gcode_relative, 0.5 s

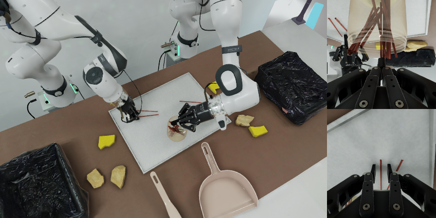R 372 -103 18, 11 32 -94, -94 33 0, 27. L 538 7 128, -31 -80 -51, 94 -35 -1, 2. Camera 906 -237 961, -46 24 -85, 46 89 0

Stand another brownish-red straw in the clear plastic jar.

T1 G91 G1 X0.4 Y-1.4 Z-1.0 A0.0 B0.0 C0.0 S26.5
T2 G91 G1 X0.2 Y0.4 Z0.1 A0.0 B0.0 C0.0 S0.4
